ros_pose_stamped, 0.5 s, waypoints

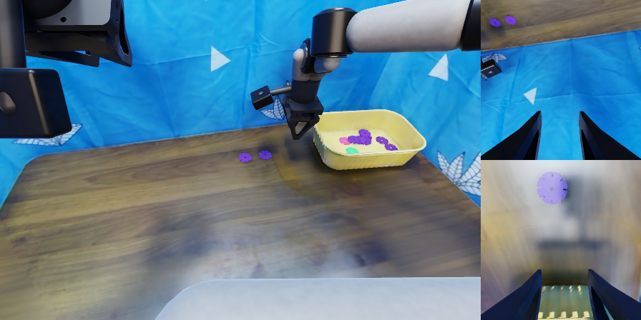R 513 -77 71, 0 1 -100, 100 7 0, 41. L 321 196 325, 60 0 -80, 0 100 0, 33. Base. Camera 65 59 429, 70 -1 -72, -1 -100 0
right_pose: {position: {x: 0.5134, y: -0.0771, z: 0.0709}, orientation: {x: -0.683, y: -0.730, z: -0.004, w: 0.004}}
right_gripper: {position: 0.0413}
left_pose: {position: {x: 0.3213, y: 0.1960, z: 0.3249}, orientation: {x: 0.000, y: 0.949, z: -0.001, w: 0.316}}
left_gripper: {position: 0.0332}
base: {forward: 0.0000, left: 0.0000, turn_left: 0.000}

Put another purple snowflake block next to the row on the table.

right_pose: {position: {x: 0.5274, y: -0.1359, z: 0.0920}, orientation: {x: -0.675, y: -0.738, z: -0.008, w: -0.004}}
right_gripper: {position: 0.0420}
left_pose: {position: {x: 0.3213, y: 0.1960, z: 0.3248}, orientation: {x: 0.001, y: 0.949, z: -0.001, w: 0.316}}
left_gripper: {position: 0.0345}
